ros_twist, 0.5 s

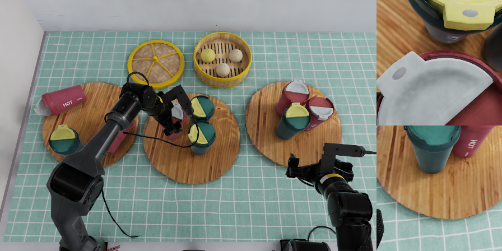R 229 -316 222, 67 -10 -74, -9 -99 5, 99. L 390 71 131, 15 -33 -93, -88 -47 3, 88. Camera 6 1 969, 39 2 -92, 2 -100 -1

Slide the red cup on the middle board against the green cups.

right_twist: {linear: {x: 0.000, y: 0.000, z: 0.000}, angular: {x: 0.00, y: 0.00, z: 0.00}}
right_gripper: {position: 0.100}
left_twist: {linear: {x: -0.009, y: -0.022, z: 0.000}, angular: {x: -0.01, y: 0.00, z: -0.40}}
left_gripper: {position: 0.074}
